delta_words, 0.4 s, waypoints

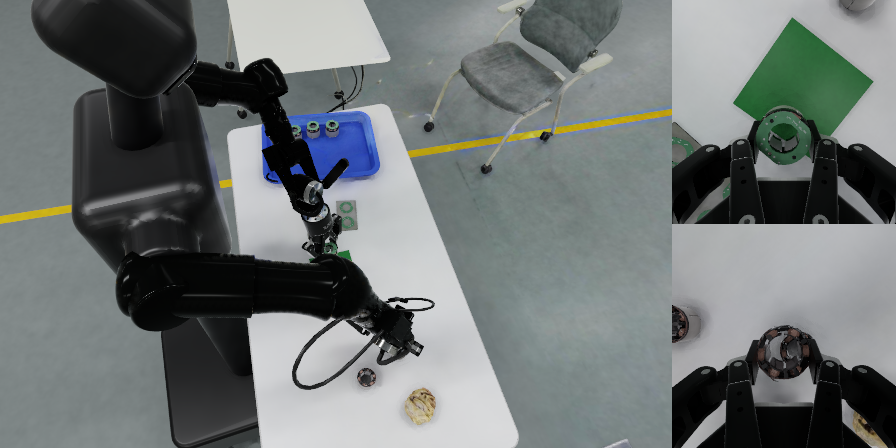R 151 1062 352, 19 94 30, 84 0 -54, 47. L -16 1095 603, 20 97 -16, -63 0 -78, 46. Camera 1146, 0 84 54, 100 0 0

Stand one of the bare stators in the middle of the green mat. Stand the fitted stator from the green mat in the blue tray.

R left 70 up 5 away 95 ccw 6 close 10 L left 58 up 22 away 146 ccw 1 close 10
